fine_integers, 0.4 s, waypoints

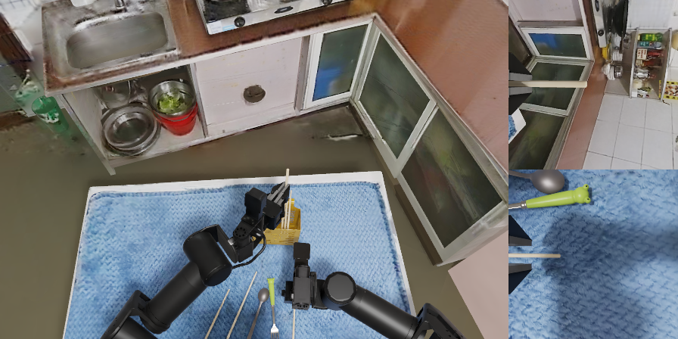R 327 -95 64, 5 0 -100, -5 -100 0, 18. L 570 -48 303, 83 -52 -20, -51 -85 12, 6. Camera 67 10 1285, 50 2 -87, 3 -100 -1
32679,-9508,6390,-31380,796,-808,1775,57020,-4786,30336,21041,-4712,16532,614

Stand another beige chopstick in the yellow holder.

32679,-9495,6394,-31389,774,-827,1848,55965,-4672,23140,20702,-4776,17050,0
